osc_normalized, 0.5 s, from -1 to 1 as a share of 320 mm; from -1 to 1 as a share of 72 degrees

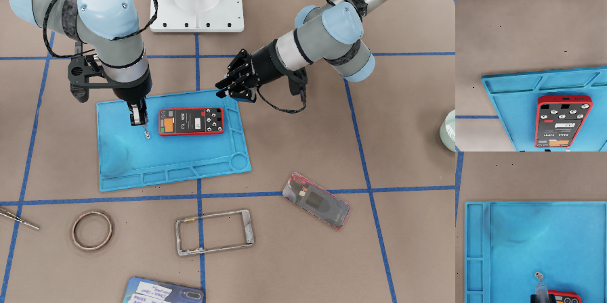R 443 -129 108, -1 0 -100, -100 -10 1, 15. L 365 50 83, -1 -72 -69, 100 0 0, 22. Camera 847 -4 805, -41 7 -91, 6 100 5

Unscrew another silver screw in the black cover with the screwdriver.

[-0.001, 0.002, 0.001, -0.001, -0.003, -0.003, 1.00, -0.001, 0.000, 0.000, 0.000, 0.000, 0.000, 0.50]
